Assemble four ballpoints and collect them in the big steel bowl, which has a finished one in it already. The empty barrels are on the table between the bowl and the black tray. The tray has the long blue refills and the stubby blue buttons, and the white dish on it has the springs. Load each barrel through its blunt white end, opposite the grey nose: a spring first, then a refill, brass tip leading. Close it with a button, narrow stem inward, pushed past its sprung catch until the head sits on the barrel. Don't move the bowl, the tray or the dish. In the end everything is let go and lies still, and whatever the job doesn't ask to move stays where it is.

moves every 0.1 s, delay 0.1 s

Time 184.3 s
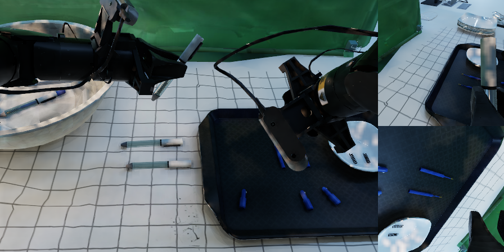C548 R552593336497584554448452571022 L504577350589529535539491408013

R507505494495542528500
R502500498497556536535
R501498499497561539535
R501498500497562540520
R501498500497563540500
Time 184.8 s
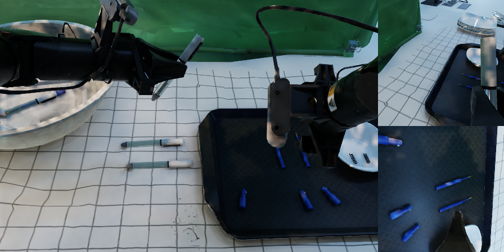C548 R553595334498586551526451583056 L504577350589529535539491408013

R511508494494547528500
R520518487490531518500
R523522485488516509500
R524524483487511507500
R525524483487510507500
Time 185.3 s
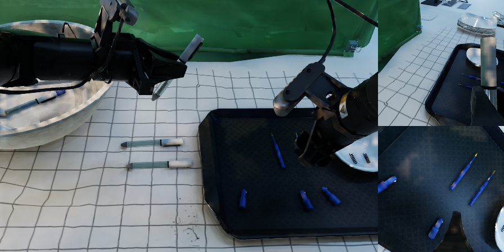C548 R560602330499591541572473564056 L504577350589529535539491408013

R523523484488509506500
R523523483487509506500
R523524483487509506500
R523525484487508506500
R514518488491505504500
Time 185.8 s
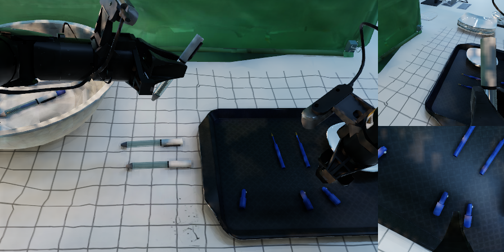C548 R571611323496597524581489557056 L504577350589529535539491408013

R510516491493504503500
R508516493494504503500
R508517493495504503500
R507516495496503502500
R505513497497502502500
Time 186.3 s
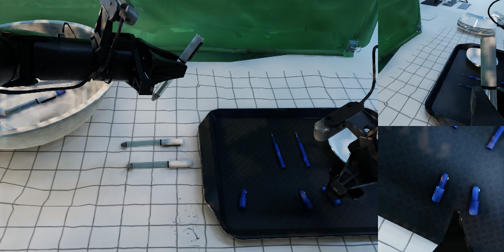C548 R574617319495599516584496554056 L504577350589529535539491408013

R504511499498502502500
R504509500498502502500
R504509500499502502500
R504509500499502502500
R503508500499502502500
